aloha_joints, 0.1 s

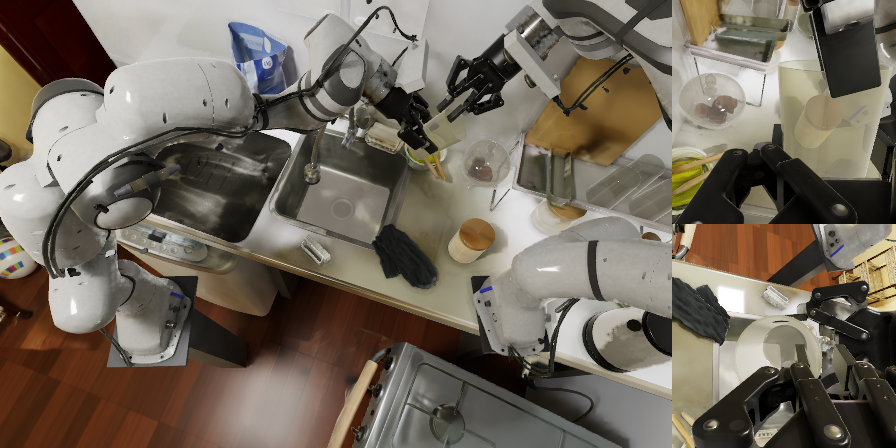R joints 21 -33 -9 -137 39 93 20, 293 -245 426, -31 64 -70, 34 76 55, 29. L joints -76 18 18 -100 -67 134 -102, 280 -231 353, -27 -73 -62, -96 20 18, 70. Camera -245 -2 1070, 41 -1 -91, -2 -100 0
[-1.333, 0.306, 0.312, -1.748, -1.172, 2.340, -1.785, 0.79, 0.364, -0.569, -0.165, -2.398, 0.680, 1.619, 0.348, 0.33]

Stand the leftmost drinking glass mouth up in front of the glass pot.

[-1.333, 0.306, 0.312, -1.748, -1.172, 2.340, -1.783, 0.33, 0.370, -0.570, -0.144, -2.423, 0.690, 1.666, 0.342, 0.33]
